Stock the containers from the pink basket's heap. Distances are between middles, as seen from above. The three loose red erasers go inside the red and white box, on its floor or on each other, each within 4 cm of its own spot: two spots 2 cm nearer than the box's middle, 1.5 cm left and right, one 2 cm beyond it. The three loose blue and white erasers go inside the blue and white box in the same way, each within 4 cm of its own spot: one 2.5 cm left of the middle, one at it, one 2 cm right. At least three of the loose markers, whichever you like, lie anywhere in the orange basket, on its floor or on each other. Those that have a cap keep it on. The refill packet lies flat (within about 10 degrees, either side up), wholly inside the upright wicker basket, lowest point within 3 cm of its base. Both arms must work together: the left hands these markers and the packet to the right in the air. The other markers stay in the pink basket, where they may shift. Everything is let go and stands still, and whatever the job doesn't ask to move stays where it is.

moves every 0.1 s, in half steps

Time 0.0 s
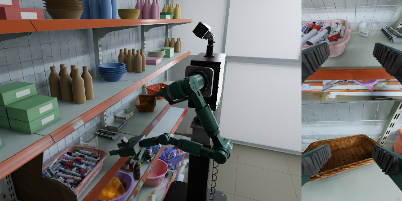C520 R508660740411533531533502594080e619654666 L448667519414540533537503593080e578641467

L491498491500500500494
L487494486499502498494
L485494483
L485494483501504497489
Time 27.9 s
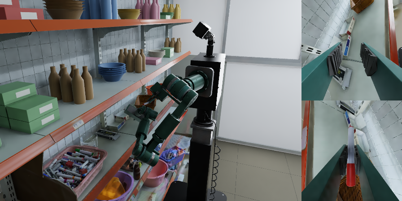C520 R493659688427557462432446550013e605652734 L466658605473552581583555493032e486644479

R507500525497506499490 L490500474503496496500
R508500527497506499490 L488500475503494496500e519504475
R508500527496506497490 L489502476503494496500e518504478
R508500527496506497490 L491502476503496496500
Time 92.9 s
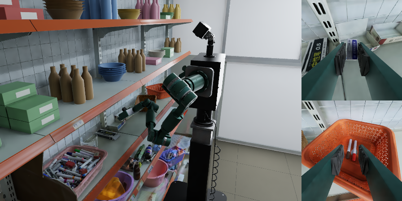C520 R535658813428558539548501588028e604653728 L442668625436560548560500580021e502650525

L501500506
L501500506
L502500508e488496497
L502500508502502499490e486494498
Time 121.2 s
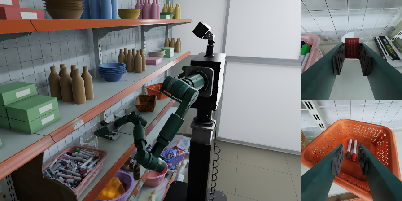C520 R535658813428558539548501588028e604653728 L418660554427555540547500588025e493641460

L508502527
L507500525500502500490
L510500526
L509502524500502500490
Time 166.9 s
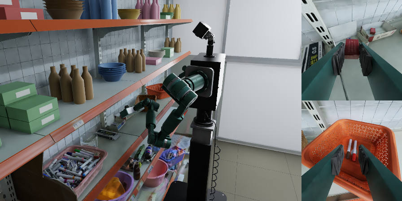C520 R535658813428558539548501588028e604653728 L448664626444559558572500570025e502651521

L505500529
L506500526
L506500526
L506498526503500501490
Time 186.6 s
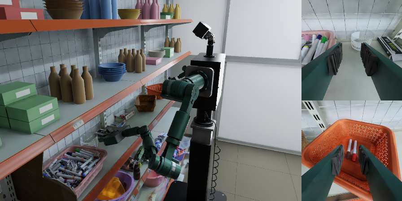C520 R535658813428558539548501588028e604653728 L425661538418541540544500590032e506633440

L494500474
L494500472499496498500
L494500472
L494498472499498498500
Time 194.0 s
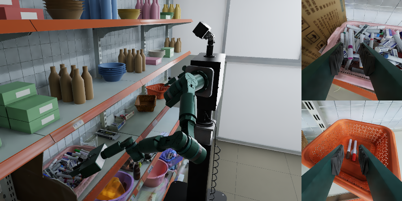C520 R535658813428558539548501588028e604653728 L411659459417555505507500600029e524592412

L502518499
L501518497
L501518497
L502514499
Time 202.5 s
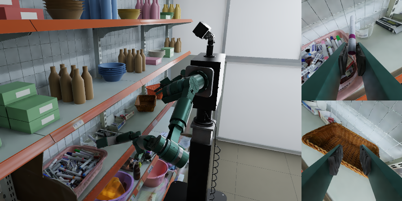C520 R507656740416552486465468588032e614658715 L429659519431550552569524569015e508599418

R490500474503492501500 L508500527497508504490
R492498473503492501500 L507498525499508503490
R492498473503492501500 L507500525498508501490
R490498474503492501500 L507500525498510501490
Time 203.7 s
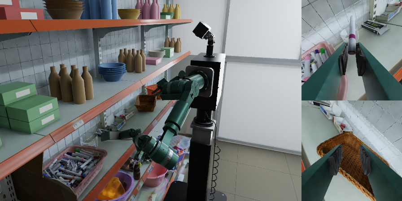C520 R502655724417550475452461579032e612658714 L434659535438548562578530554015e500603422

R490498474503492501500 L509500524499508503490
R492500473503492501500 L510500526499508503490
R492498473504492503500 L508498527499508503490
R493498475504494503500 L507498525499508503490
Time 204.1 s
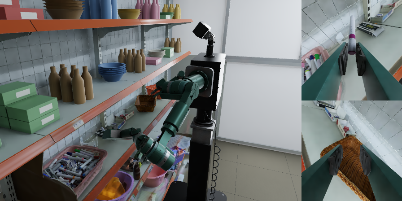C520 R500655718418550471448459575032e610658713 L436659540441548565581532549015e498605424

R493500475504494500500 L509500524499508503490
R492500473504492500500 L509500524499508503490
R492498473503492501500 L510498526499508503490
R492498473503494501500 L510500526497508504490
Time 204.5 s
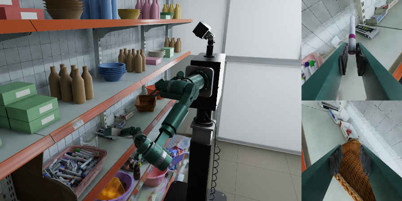C520 R498655712420550468445456571032e608659712 L439659546445548569583535543015e495607426

R493498475504494503500 L507500525497506504490
R493498475504494503505e499500503 L507498525499506503490
R492500473503494501505 L509498524499508503490
R492500473503492501500 L509500524499508503490
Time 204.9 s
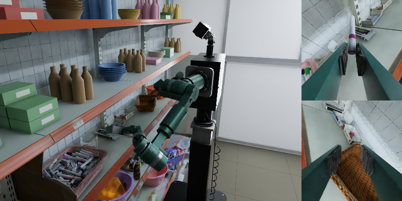C520 R497654706421550465442454567037e608659712 L440659551448547571585537538015e492608429

R492498473503494501500 L509500524499508503490
R493498475503494501500 L509500524499508503490
R493500475503494501500 L507498525499506503490
R493500475504494503500 L510498526499506503490
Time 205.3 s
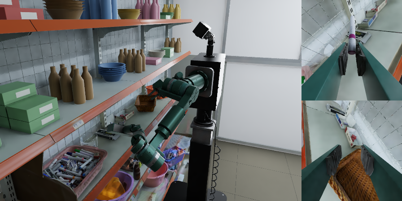C520 R495654701422550463439452563037e605659711 L443659556451547573586539532015e489610432

R494498472504494503500 L510500526499508503490
R494498472503494501500 L509500524499508503490
R493500475503494501500 L509498524499506503490
R493500475503494501500 L507500525499506503490
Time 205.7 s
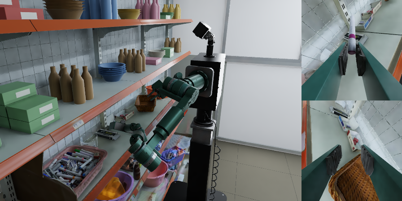C520 R494654695423550460437450559037e604659709 L445659562454547576587541527015e487613435

R494500472503496501500 L507500525499508503490
R494498472503496501500 L510500526499508503490
R494498472503494501500 L510498526500508504490e496516515
R493498475505494502500 L509498524500506504490
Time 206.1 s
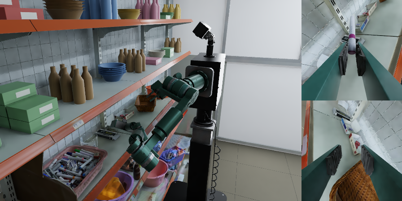C520 R492653689424550459435448555037e602659707 L447659567457546578587544522015e485615438

R494500474505496502500 L509502524501506502490
R494500474503496501500 L509500524499508503490
R494498474503496501500 L509500524499508503490
R494498472503496501500 L510500526499506503490
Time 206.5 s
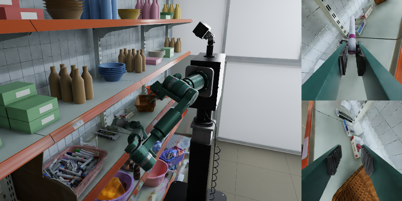C520 R491653683425551458434446552037e600659705 L449659573461546580587546517015e482617442

R495500471503494501500 L511500524499506503490
R496500473 L509498524499506503490
R494498474503496501500 L509500524499508503490
R494498474505496502500 L509500524499508503490
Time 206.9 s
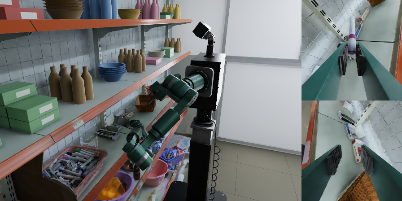C520 R490653677426551456433444548037e598660702 L451660578464546581587547512015e479618446

R496498473 L509500524499506503490
R496500473503496501500 L509498524499506503490
R496500473 L509498524500508504490
R496498473504498500500 L509500524500506504490e495514518
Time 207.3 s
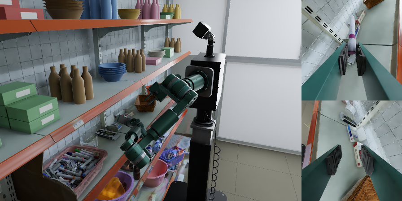C520 R489653672427552456432442545037e597660699 L454660583467545583586550507015e477620450

R495498471504496500500 L510502526499506503490
R495498471 L511500528501508502490
R496500473503498501500 L509498524499508503490
R496500473505498502500 L511498524499506503490
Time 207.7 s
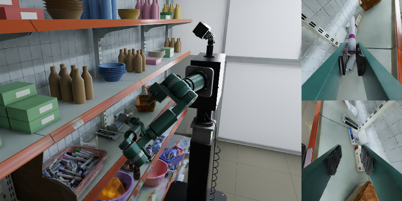C520 R489653665427553456431441542037e595659696 L456660589471545584586551502015e474621454

R496498473 L509500524499506503490
R496498473503498501500 L510502526499508503490
R496500473504496500500 L507498525500506504490
R496498473 L509498524500506504490e496510520
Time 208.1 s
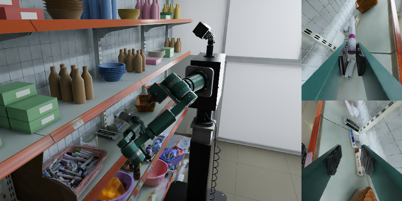C520 R488653660428553456431439539037e593659693 L458660594474545585584554497015e472622459

R496498473503498501500 L511500524501506502490
R498500472504496500500e490498507 L511502524501506502490
R496498473e485498511 L509500524500508504490
R494498474504498500500 L510498526499508503490
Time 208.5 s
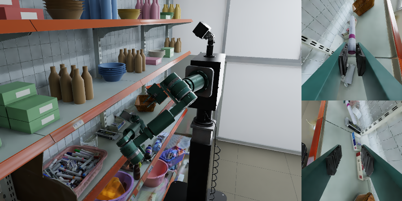C520 R487653654429555456430438536037e591659692 L460660599477545587583555493015e471623463

R496500473 L510500526499506503490
R498500472504498500500 L509500524499506503490
R498500472e485498509 L511500524499506503490
R496498473503496501500e481498516 L510500526502508504490
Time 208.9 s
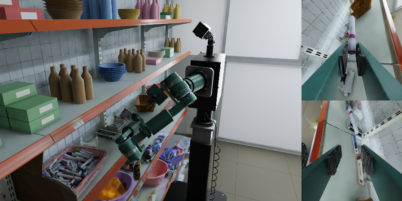C520 R487653648429556457430437534037e589658691 L462660605481545587581557489015e468623468

R495498476504496500500 L510500526502508504490
R496498473504498500500 L511500524499506503490
R498498477504498500505 L512498525499506503490
R499500483502498499505e481496520 L510498526500506504490
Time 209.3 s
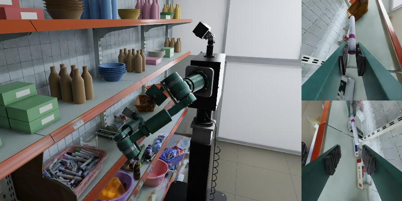C520 R486652643430557457429437531041e586657690 L465660610484544588579559484015e466623473

R497500484e480496529 L510500526500508504490
R496500486504498500500 L511500524501508502490
R497498484 L511498524501506502490
R500498491 L506500513
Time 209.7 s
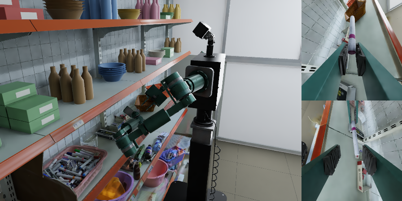C520 R485652639431558457429436529041e583657693 L467660615488544589577561481015e464623478

Re488498530 L505500511501504502490
Re485496540 L506500517
L507500519499504503490
L508500516499506503490
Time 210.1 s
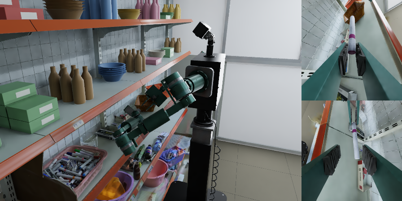C520 R485653640431559457428436529041e581656697 L468660618490544589576562478015e463623481

L506500513
Re488496530 L506500513501504502490
Re486494535 L505500511
L504500509
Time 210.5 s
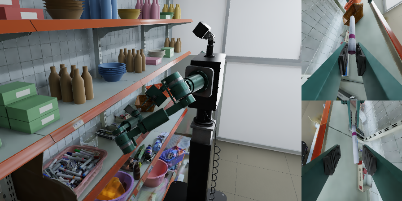C520 R485653640431559457428436529041e580656700 L469660621491543590575562477015e463623483

L504500509499502503490
L503500507
Re488494530 L503500505
Re487492533 L503500507500502500490
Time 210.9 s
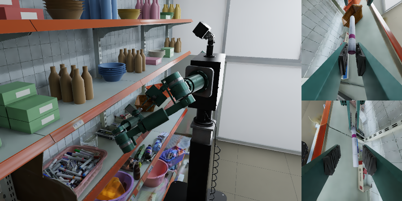C520 R485653640431559457428437529041e579655702 L470660622492543590574563476015e462623485

L502500508
L502500508501502502490
L503500507
Re488492526 L505500506500504500490
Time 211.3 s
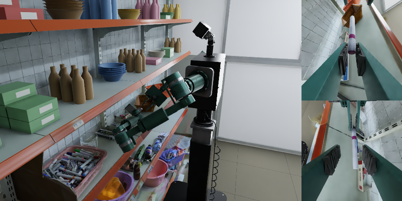C520 R485653640431559457428437529041e578655703 L471660624493543590573564475015e462622487

Re487492528 L503502507
L502500508
L503500507501502502490
L503500507
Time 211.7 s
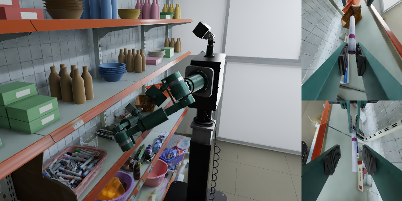C520 R485653640431559458428436529041e577654706 L471660626494543590572564474015e461622488

L502500504
Re492494517
Re493496514
hold
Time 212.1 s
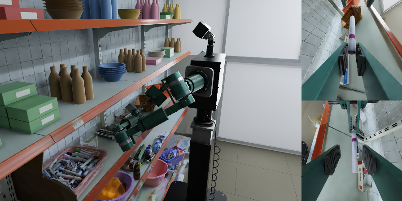C520 R485653640431559458428437529041e576654708 L471660626495543590572564474015e461622488

hold
hold
R491506500
R484512499500498500500
R484512499
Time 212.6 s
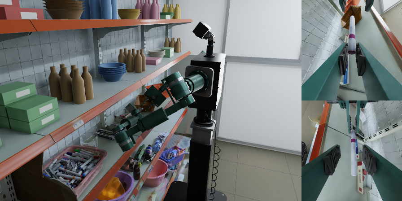C520 R483654639431558457428436528041e575653709 L471660626495543590572564474015e461622488

R487512500
R487510500498498501500e492494521
R489508501e491492524
R490508502
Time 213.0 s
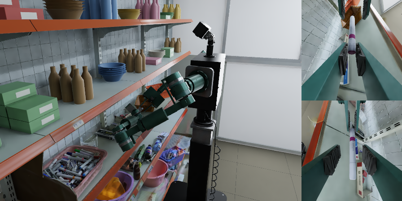C520 R481656639431558456428436528041e574652711 L471660626495543590572564474015e461622488

R489508501
R491508500
R493506499
R493504499e492492517
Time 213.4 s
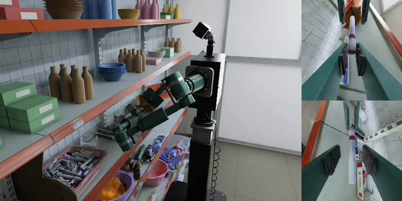C520 R479657639431558455428436528041e574652712 L471660626495543590572564474015e461622488

R494504501500498500500e490492520
R495504503
R496504500
R496504500
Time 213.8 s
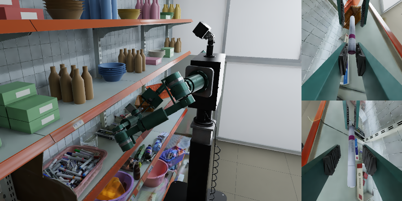C520 R478658639432557455428436528041e572651714 L471660626495543590572564474015e461622488

R494506501
R494506501
R494504501e493494514
R493504499e492492517
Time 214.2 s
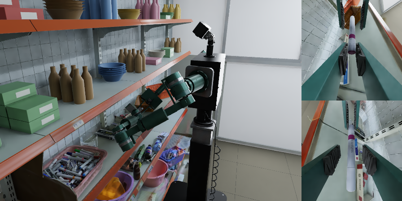C520 R476659639432557455428436527041e572651715 L471660626495543590572564474015e461622488

R492504502501498502500
R494506501
R498504501500500500460
R500500500500500500460
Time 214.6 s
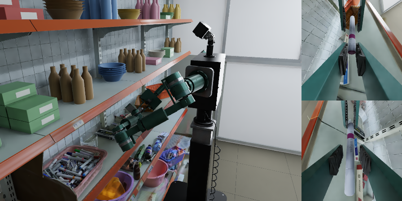C520 R475660639432557454428436527026e571650716 L471660626495543590572564474015e461622488

R500500500500500500468
R500500500499500498479
R500500500500500500486
R500500500500500500486
R500500500500500500486
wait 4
L500500500498500501518
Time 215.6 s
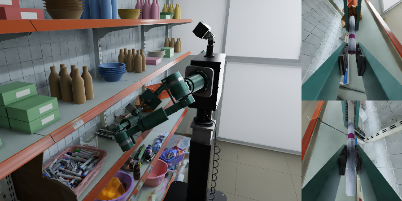C520 R476660639432557454428436527015e571650716 L471660626495543590572564473017e461622488

L500500500498500501518
L500500500501500497513
hold
hold
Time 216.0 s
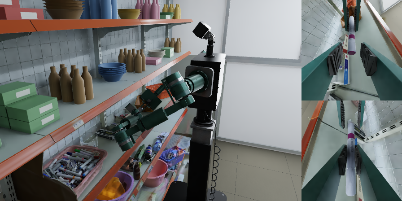C520 R476660639432557454428436527015e571650716 L471660626495543590571565473032e461622488

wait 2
R505500511 L501496488
R508500523 L501492478
R507502525 L498492477
R507502525 L496494478498496501500
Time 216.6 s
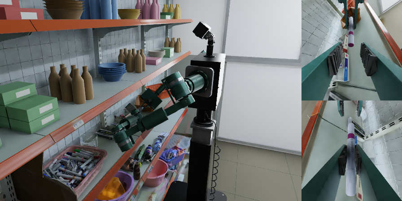C520 R477660643432557455428436527015e573650719 L472658622495543590572564473032e461621485

R508502527499502498490 L496494478498494501500
R508500527497504499490 L496494478500494500500
R508500527 L493496477500494500500
R508502527499502498490 L494498478500494500500
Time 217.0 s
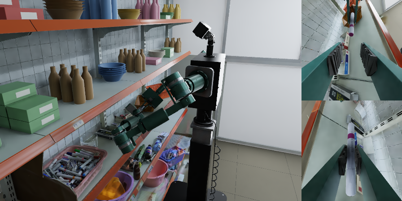C520 R478660649431557455428437529015e576650724 L471657617491543590573564476032e462621481

R507500525498504496490 L493498479498490501500
R508500527496506497490 L493500479498486501500
R508500527497504499490 L493502479499484498500
R506500528497504499490 L493502479499484498500
